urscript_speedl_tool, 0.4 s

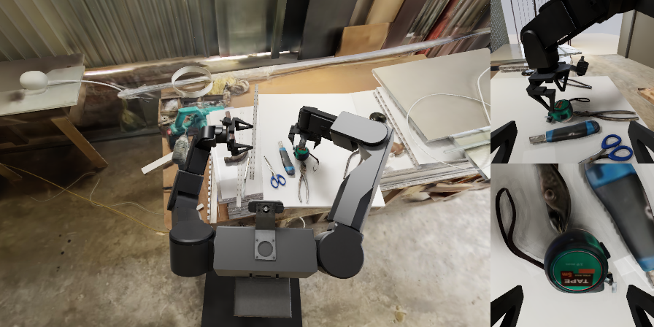R 262 968 665, 5 98 -18, -95 10 30, 89. L 24 855 625, 100 0 -2, -2 0 -100, 99. Camera 1281, 0 86 51, 100 0 0

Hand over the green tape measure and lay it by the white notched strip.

speedl(in_tool([-0.001, 0.006, 0.047, -0.01, 0.01, 0.00]), a=5) # right
rq_move(27) # right
speedl(in_tool([0.000, 0.000, 0.000, 0.00, 0.00, 0.00]), a=5) # left
rq_move(3) # left
